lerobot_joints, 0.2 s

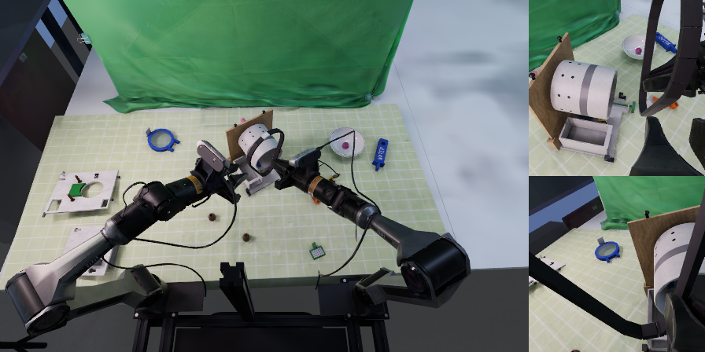R joints 27 79 -35 -44 -35 50, 313 -43 210, 64 72 -26, 65 -70 -31, 4. L joints -47 60 -53 -1 26 3, 239 54 286, 58 -64 -50, -73 -68 2, 27. Camera -136 -10 934, 49 0 -87, 1 -100 0
{"right_j1.pos": 27.5, "right_j2.pos": 79.5, "right_j3.pos": -35.4, "right_j4.pos": -44.2, "right_j5.pos": -34.9, "right_j6.pos": 50.4, "right_grip.pos": 4, "left_j1.pos": -46.9, "left_j2.pos": 60.1, "left_j3.pos": -53.3, "left_j4.pos": -1.2, "left_j5.pos": 26.1, "left_j6.pos": 2.8, "left_grip.pos": 28}

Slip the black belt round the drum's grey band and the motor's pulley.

{"right_j1.pos": 27.5, "right_j2.pos": 79.5, "right_j3.pos": -35.4, "right_j4.pos": -44.2, "right_j5.pos": -34.9, "right_j6.pos": 50.4, "right_grip.pos": 0, "left_j1.pos": -47.5, "left_j2.pos": 62.5, "left_j3.pos": -52.9, "left_j4.pos": 0.4, "left_j5.pos": 22.9, "left_j6.pos": 0.6, "left_grip.pos": 27}
